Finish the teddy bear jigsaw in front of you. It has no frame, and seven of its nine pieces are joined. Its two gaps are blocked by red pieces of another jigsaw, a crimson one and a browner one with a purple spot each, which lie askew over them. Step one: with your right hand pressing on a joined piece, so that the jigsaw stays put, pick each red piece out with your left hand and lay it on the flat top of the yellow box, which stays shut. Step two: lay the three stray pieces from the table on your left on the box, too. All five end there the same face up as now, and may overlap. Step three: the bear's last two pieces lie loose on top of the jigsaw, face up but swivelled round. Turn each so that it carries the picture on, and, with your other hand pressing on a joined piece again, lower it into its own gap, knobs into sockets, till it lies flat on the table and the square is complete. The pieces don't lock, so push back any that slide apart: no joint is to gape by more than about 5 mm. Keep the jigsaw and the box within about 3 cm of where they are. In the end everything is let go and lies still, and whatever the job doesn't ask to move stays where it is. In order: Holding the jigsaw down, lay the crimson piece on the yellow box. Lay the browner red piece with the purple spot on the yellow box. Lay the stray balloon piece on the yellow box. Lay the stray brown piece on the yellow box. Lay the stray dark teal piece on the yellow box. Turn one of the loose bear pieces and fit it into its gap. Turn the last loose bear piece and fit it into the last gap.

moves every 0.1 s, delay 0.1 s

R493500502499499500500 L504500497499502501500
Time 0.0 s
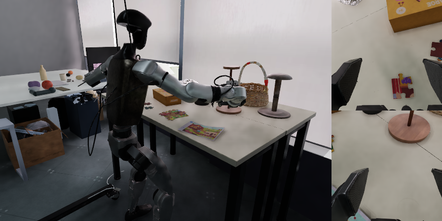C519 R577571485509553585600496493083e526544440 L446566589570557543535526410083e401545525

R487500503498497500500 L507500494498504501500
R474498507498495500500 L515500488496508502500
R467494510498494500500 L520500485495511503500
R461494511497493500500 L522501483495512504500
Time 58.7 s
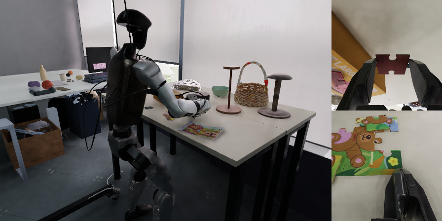C519 R531595514468554578591496541000e515561444 L479576571500597526400501498043e436514553

L533484522
L533488523499498498500
L531492522499498497500e530510501
L528494520500498497500e528511500
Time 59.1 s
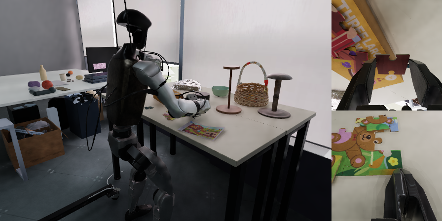C519 R531595514468554578591496541000e515561444 L490573578499597524400499498043e447515554

L523495517500498497500
L519496514501499497500
L513501512
L511502509
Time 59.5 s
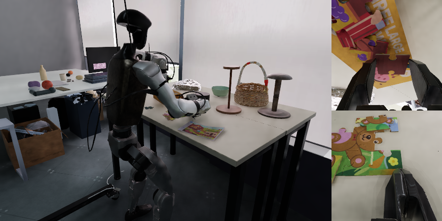C519 R531595514468554578591496541000e515561444 L497574582500597524400500498043e455519554

L510502507
L509501507
L508501506
L505499505
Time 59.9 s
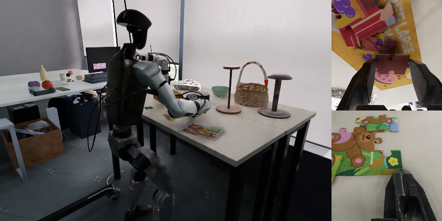C519 R531595514468554578591496541000e515561444 L499576584500597524400501498043e459521553

L503501504
L503503502
L503502502
L502499501
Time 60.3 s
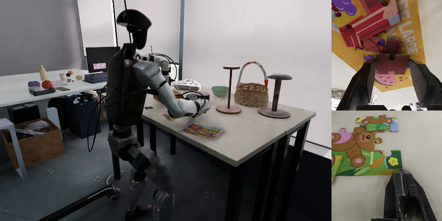C519 R531595514468554578591496541000e515561444 L500577584501597524400501498043e460522553

L502498501
L502498501
L502498502
L502498501
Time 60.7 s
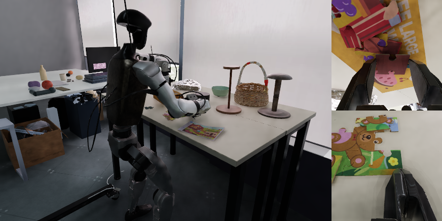C519 R531595514468554578591496541000e515561444 L500577584501597524400501498043e460522553

L502497501
L502498501
L502498501
L502497501
L502497501
L502497501
L502497501
L502497501
L502498501
L502498501
L502498501
L502498501
L501498501
L502498500
L502498500
